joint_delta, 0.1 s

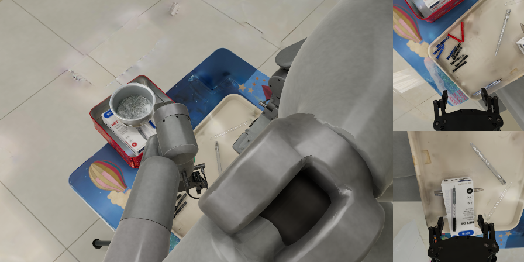R joints 5 39 -63 -108 -43 54 60, 184 -126 84, 2 2 -100, 100 8 2, 70. L joints -15 40 59 -112 -108 64 74, 228 135 140, 2 -1 -100, -52 -85 0, 70. Camera -33 368 1003, 34 -37 -86, -73 -68 0

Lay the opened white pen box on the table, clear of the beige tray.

R521489482521491489520500 L485495510514480506510500
